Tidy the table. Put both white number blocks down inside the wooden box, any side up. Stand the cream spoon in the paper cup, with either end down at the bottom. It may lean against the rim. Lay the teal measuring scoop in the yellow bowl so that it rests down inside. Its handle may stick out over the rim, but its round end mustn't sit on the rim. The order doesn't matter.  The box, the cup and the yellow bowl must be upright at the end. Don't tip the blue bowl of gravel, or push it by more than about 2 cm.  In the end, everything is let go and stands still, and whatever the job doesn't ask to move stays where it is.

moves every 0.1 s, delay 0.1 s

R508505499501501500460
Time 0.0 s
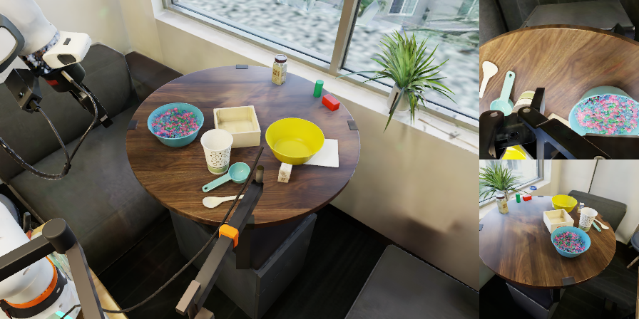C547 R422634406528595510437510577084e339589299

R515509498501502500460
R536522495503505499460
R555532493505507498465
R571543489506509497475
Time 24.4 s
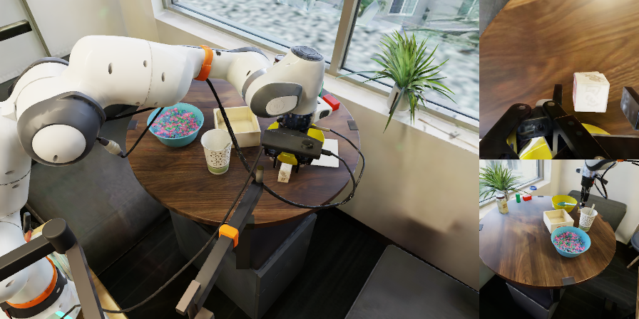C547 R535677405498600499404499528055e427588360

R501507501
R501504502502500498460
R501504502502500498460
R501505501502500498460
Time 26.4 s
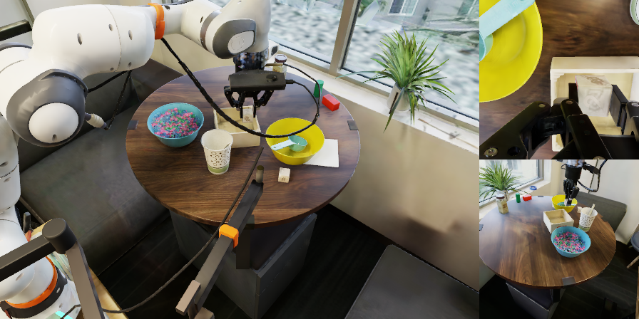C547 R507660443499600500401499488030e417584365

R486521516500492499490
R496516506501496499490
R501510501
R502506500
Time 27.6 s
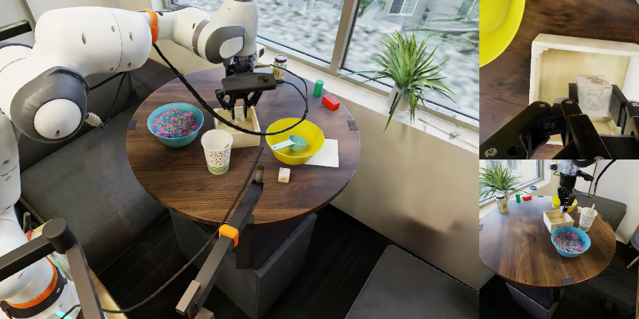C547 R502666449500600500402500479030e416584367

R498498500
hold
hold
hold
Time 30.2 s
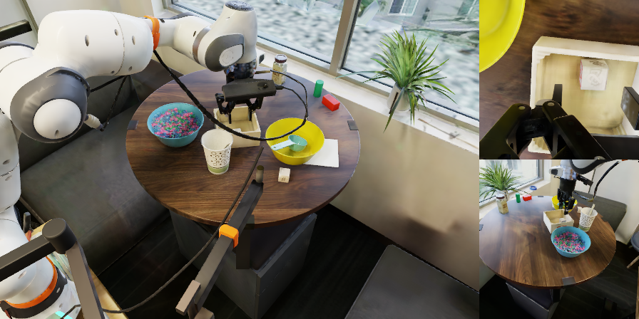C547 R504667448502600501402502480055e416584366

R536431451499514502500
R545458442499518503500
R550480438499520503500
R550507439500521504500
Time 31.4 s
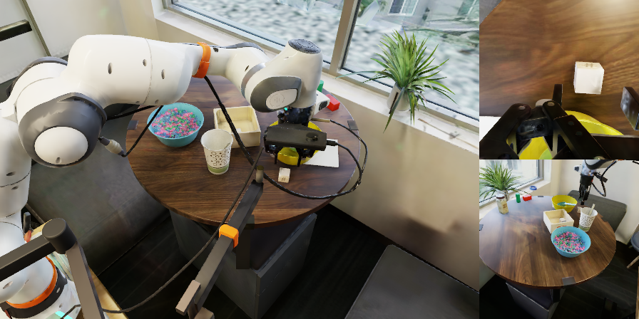C547 R535676408501600499401501516055e427588359

R497505502502504501500
R497499502502504501500
R497498501502504500500
R497498501502503500500
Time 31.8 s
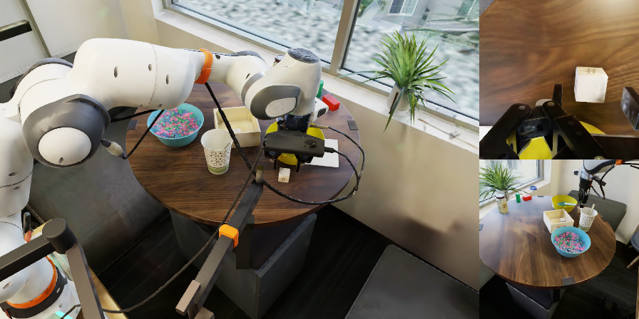C547 R535679408500600499401501517055e428589360

R496498501502503501500
R496498500501503501500
R496498499
R496498499
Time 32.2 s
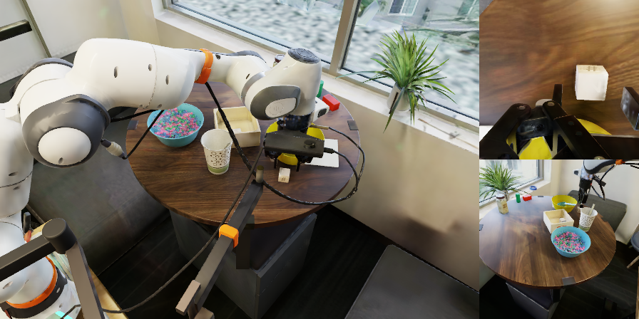C547 R536679408501600500402501519055e428589359

R496499500
R497499500
hold
hold
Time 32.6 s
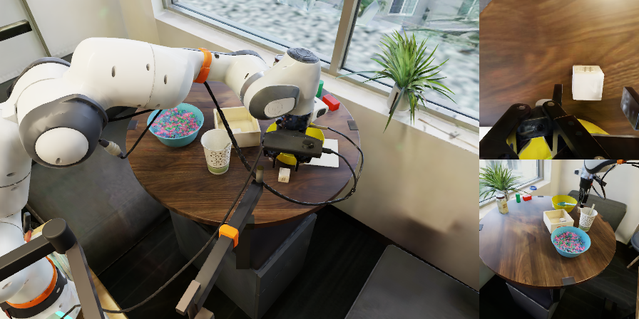C547 R535679408500600500402500520055e428588359

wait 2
R501507500
R501514500500499500500
R502521501
R504526501
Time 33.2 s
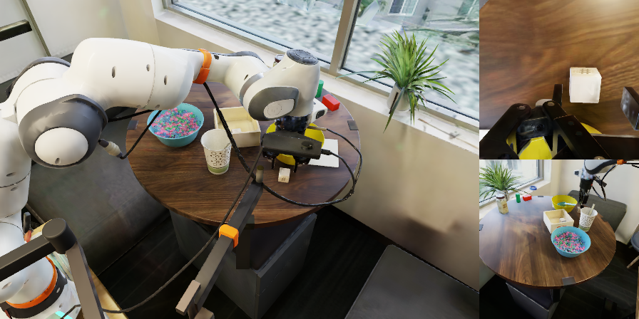C547 R534680408499600500402499520055e428588359

R505523502
R506519502
R506512503
R507507503
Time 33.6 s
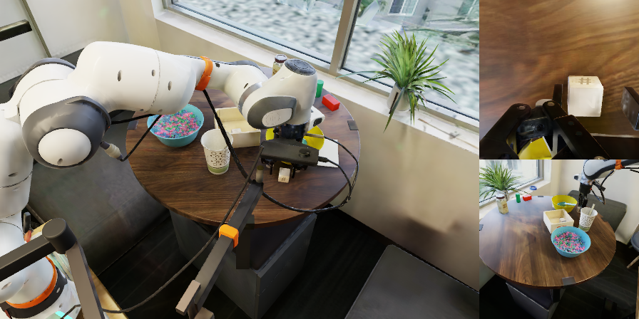C547 R533686408499600500402499520055e428589359

R507504503500498499460
R507504502500498499460
R507504502500498499460
R507504502500498499460
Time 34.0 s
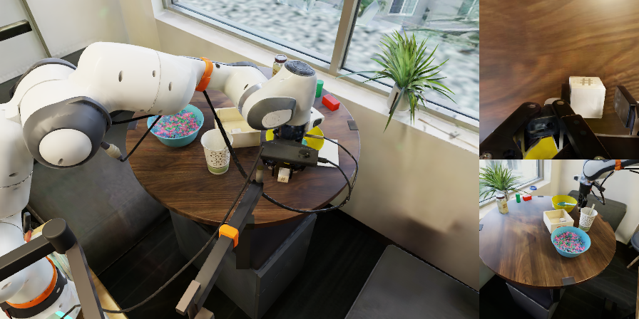C547 R533686408499600500402499520037e428589359

R506495502500498498468
R504486501501498498470
R496462500502498496470
R488439500503498494470
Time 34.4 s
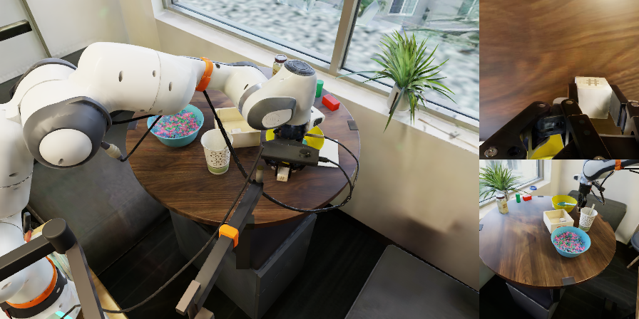C547 R534685408500600501402500520030e427588359

R472422504504497492490
R456415506504496491490
R439426515504495492490
R430439523503494492490
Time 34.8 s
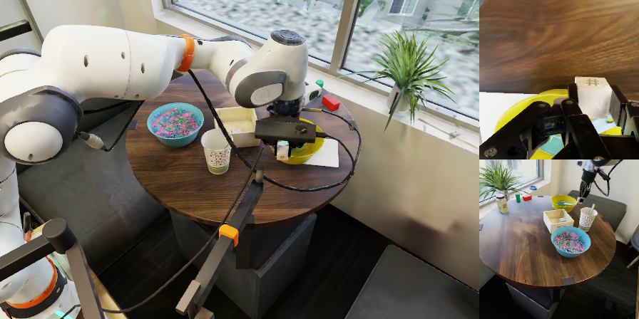C547 R531665413509599507402508517030e419582355

R426460537502493494490
R429476547501492495490
R438493558499491497490
R448505565497491499490
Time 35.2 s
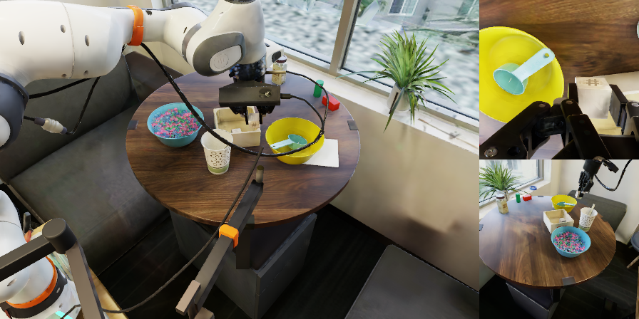C547 R510650428513598513401512508030e405574351

R464518569494492502490
R478526573492493505490
R496533567490494507490
R509538560488496508490
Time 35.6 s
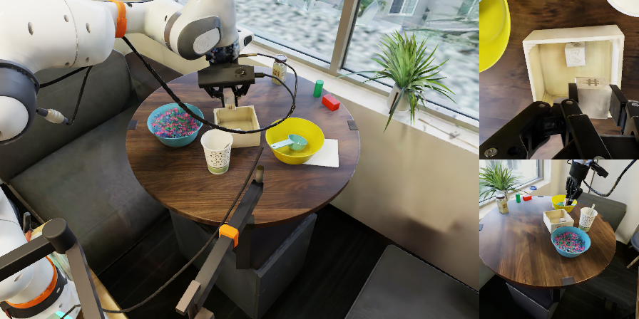C547 R495654449509599512400509497030e405576357

R517534542489498507490
R520527528490500505490
R517513515492501503490
R511501507494502500490
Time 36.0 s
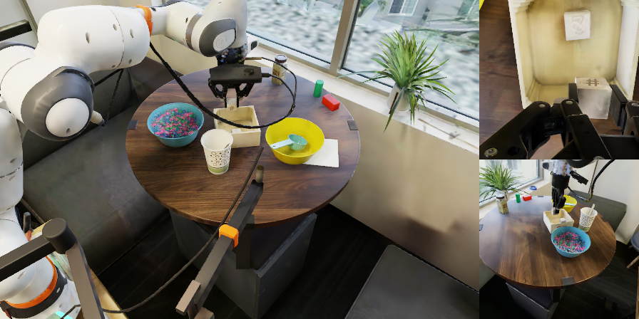C547 R497666462500600505400500493030e417586369

R506494503495502499490
R503492500496501499490
R501493498496501499490
R501495498496501499490
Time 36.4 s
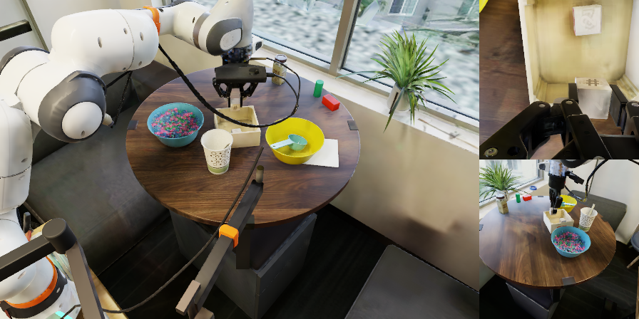C547 R499666463499600504400499493030e420590372

R501498499497501499490
hold
R502501499
R502501498
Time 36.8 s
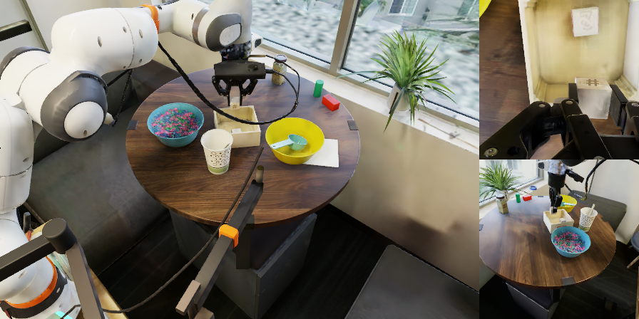C547 R499665463500600501400500493030e420590373

R502500498
hold
hold
hold
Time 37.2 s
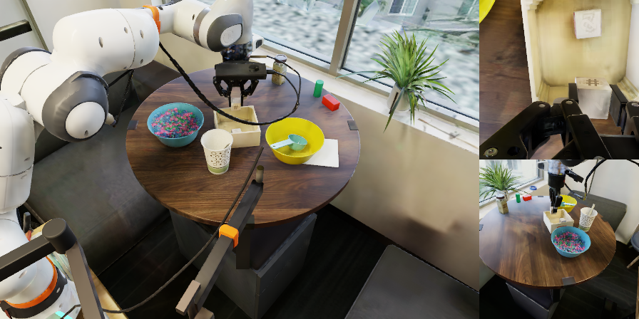C547 R500666463500600500400500494030e420591373

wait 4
R499507499
R499515499
R498531499
R499545500
R500549501
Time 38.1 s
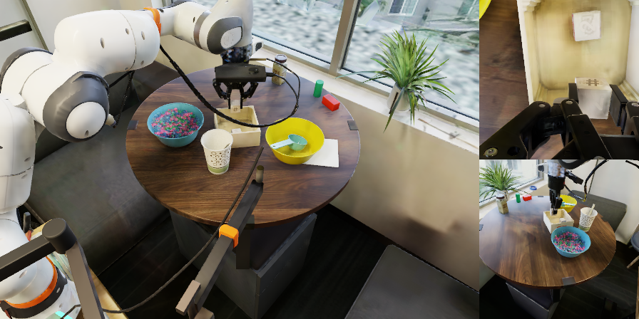C547 R499669463499600500400499494030e420591374

R500547501
R500534501
R501523500
R501511500
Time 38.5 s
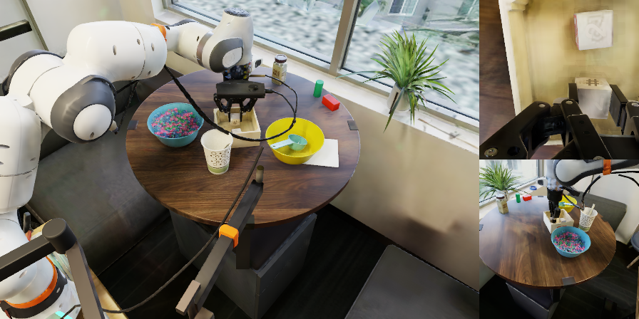C547 R499682463498600499400498494030e422593375

R501505500
R501503500502500498514
R501504500502500498513
R500504500501500498513
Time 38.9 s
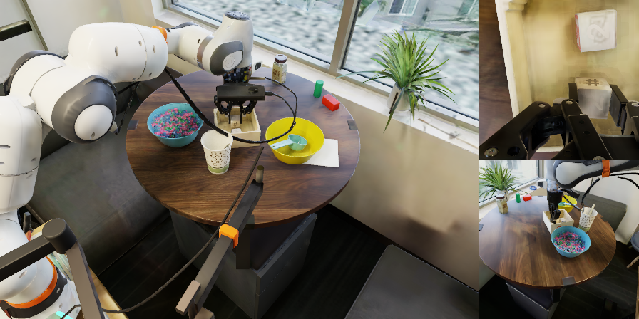C547 R499683463499600499400499494032e422594375

R499503499501500499507
R499494498
R499485498
R499464498
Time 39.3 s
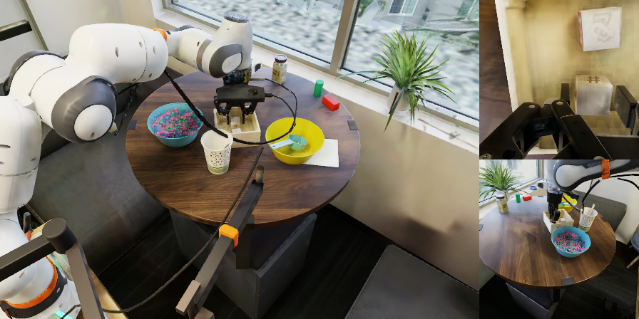C547 R500684464500600500400500494043e422593375

R498446497
R497437496499500501540
R498435497499500501540
R498449499499500501539
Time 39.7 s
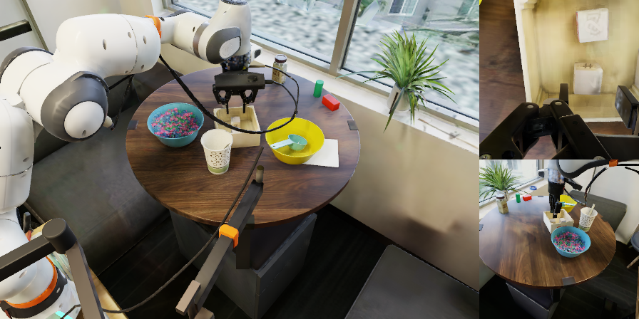C547 R500671463502600502400502494050e420590373

R498465500499500502530
R498483501498500502520
R498494502498500503511
R498498503498500503500
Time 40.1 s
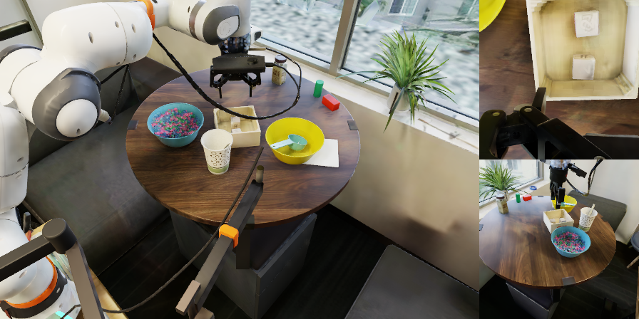C547 R500660462502600502400502494083e418588372

R499499503
R499499504
R500499504
R501499505
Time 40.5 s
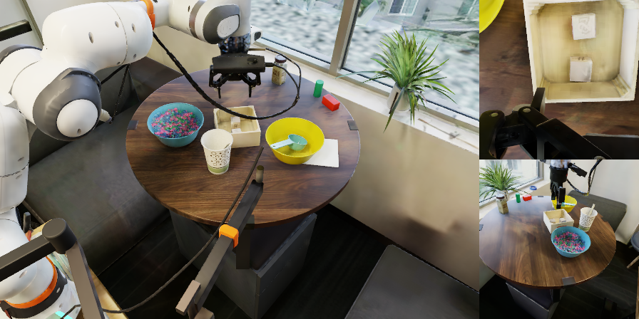C547 R499660462501600500400501494084e418589372

R502498506
R502497504
R501497502
R500497500
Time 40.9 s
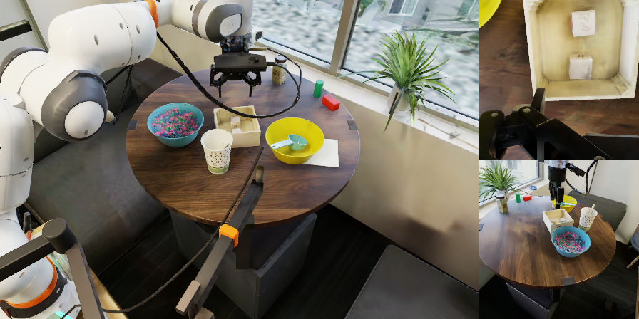C547 R499660463500600500400500494084e420591373

hold
hold
hold
hold
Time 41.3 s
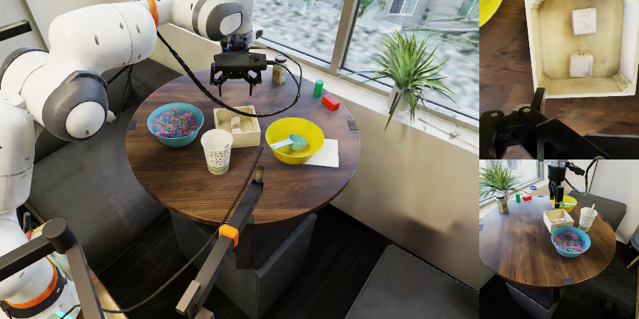C547 R500659463500600500400500494084e420591374

hold
hold
hold
hold
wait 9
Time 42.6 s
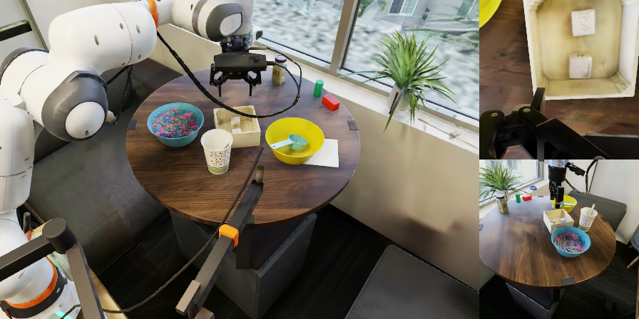C547 R499659463499600500400499494084e420591373

hold
hold
hold
hold
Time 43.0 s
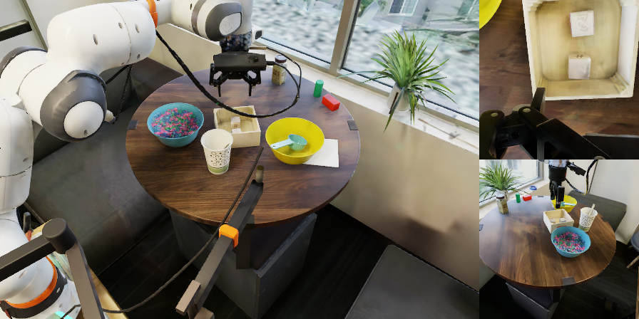C547 R499659463500600500400500494084e420590373

done
